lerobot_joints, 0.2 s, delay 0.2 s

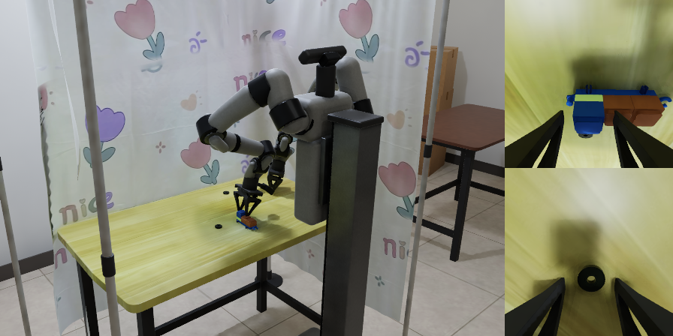R joints -68 26 -108 -59 78 23 -13, 445 -216 13, 16 14 -98, 69 -72 1, 50. L joints -53 23 -95 -107 3 81 -37, 295 69 40, 4 26 -96, -99 11 -1, 51. Camera -1048 1182 848, 71 -61 -34, -65 -76 0
{"right_j1.pos": -67.7, "right_j2.pos": 25.6, "right_j3.pos": -108.5, "right_j4.pos": -58.9, "right_j5.pos": 78.1, "right_j6.pos": 22.8, "right_j7.pos": -12.8, "right_grip.pos": 56, "left_j1.pos": -53.2, "left_j2.pos": 22.8, "left_j3.pos": -95.3, "left_j4.pos": -107.4, "left_j5.pos": 2.9, "left_j6.pos": 81.1, "left_j7.pos": -37.5, "left_grip.pos": 57}

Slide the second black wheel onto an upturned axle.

{"right_j1.pos": -68.7, "right_j2.pos": 25.7, "right_j3.pos": -108.3, "right_j4.pos": -59.3, "right_j5.pos": 78.4, "right_j6.pos": 23.6, "right_j7.pos": -13.4, "right_grip.pos": 56, "left_j1.pos": -53.2, "left_j2.pos": 22.8, "left_j3.pos": -95.3, "left_j4.pos": -107.4, "left_j5.pos": 2.9, "left_j6.pos": 81.1, "left_j7.pos": -37.5, "left_grip.pos": 56}
